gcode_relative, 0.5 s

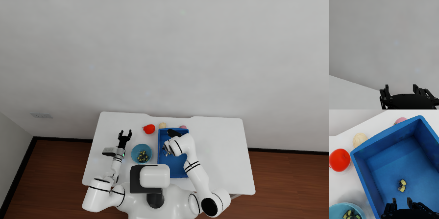R 374 -34 105, 23 6 -97, -34 -93 -14, 29. L 473 277 153, 100 -7 -6, -4 -93 36, 62. Camera -112 -36 1417, 53 4 -84, 8 -100 1

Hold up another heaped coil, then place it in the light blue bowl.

T1 G91 G1 X3.0 Y-7.3 Z-13.2 A0.2 B2.5 C-10.3 S30.1
